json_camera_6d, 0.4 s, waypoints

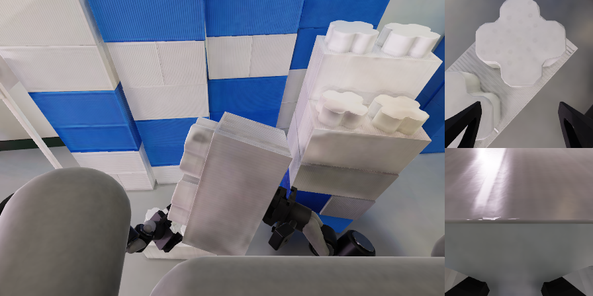R 70 109 528, -88 -41 24, 28 -86 -43, 25. L -166 290 770, 40 33 85, 66 54 -52, 75. Base. Camera 1013, 0 -70 -72
{"right": {"position": [0.070, 0.109, 0.528], "rotation": [-0.380, 0.314, -0.870, 0.278, -0.858, -0.431], "gripper": 0.025}, "left": {"position": [-0.166, 0.290, 0.770], "rotation": [0.634, -0.774, 0.001, 0.660, 0.540, -0.523], "gripper": 0.075}, "base": [0.000, 0.000, 0.000]}

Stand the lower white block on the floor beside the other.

{"right": {"position": [0.070, 0.109, 0.528], "rotation": [-0.380, 0.314, -0.870, 0.279, -0.858, -0.431], "gripper": 0.000}, "left": {"position": [-0.195, 0.273, 0.722], "rotation": [0.325, -0.945, 0.012, 0.651, 0.214, -0.729], "gripper": 0.076}, "base": [0.000, 0.000, 0.000]}
